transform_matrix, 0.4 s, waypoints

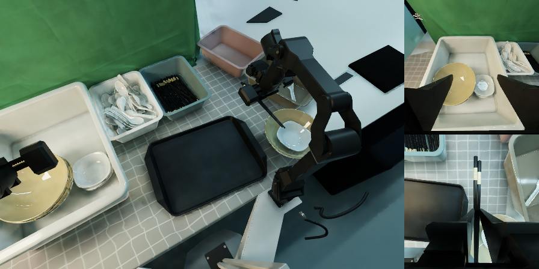R 302 -390 177, 23 0 -97, 1 -100 0, 8. L 347 306 304, 76 -1 -65, 1 -100 2, 86. Camera -27 27 745, 44 -25 -86, -49 -87 0
right matrix: 0.974 0.008 0.227 0.302 0.008 -1.000 0.000 -0.390 0.227 0.002 -0.974 0.177; gripper: 0.008
left matrix: 0.647 0.007 0.762 0.347 0.017 -1.000 -0.006 0.306 0.762 0.017 -0.647 0.304; gripper: 0.086

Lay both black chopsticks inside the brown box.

right matrix: 0.943 -0.134 0.305 0.390 -0.113 -0.990 -0.083 -0.517 0.313 0.043 -0.949 0.175; gripper: 0.000
left matrix: 0.646 0.007 0.763 0.347 0.018 -1.000 -0.006 0.306 0.763 0.017 -0.646 0.304
